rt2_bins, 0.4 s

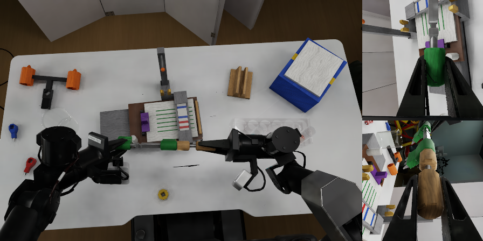R 300 -33 224, 7 100 1, 10 -2 99, 22. L 313 161 227, 47 -61 -64, -76 9 -64, 22. Camera 159 29 895, 30 -2 -95, -6 -100 0

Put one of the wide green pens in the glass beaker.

0 128 128 128 128 128 128 255 148 176 127 125 157 178 255
